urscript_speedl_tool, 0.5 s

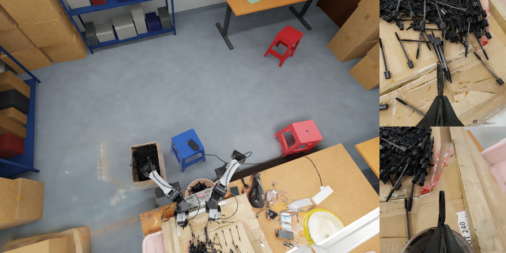R -49 1481 -62, 13 47 -88, -99 -1 -15, 2. L 147 1444 -21, -14 63 -77, -99 -6 13, 2. Camera 1726, 0 90 43, 100 0 0

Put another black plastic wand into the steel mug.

speedl(in_tool([-0.001, 0.001, 0.000, 0.00, -0.01, -0.01]), a=5) # right
rq_move(255) # right
speedl(in_tool([-0.002, 0.000, 0.001, 0.00, 0.00, 0.01]), a=5) # left
rq_move(255) # left
